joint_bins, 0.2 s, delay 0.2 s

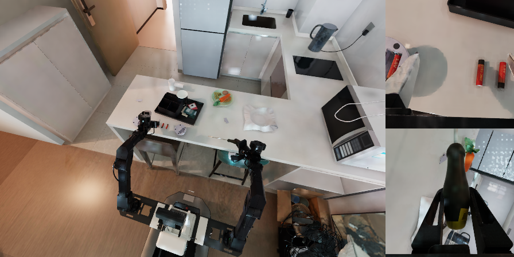R joints 2 123 -103 15 30 -115, 529 -230 146, 71 53 -46, 29 37 88, 28. L joints 4 131 -99 6 8 -4, 571 395 76, 81 20 -55, 22 -98 -2, 101. Camera 26 -81 1023, 51 14 -85, 28 -96 0

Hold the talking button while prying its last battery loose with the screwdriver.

128 128 128 128 128 128 0 130 125 146 104 150 118 255
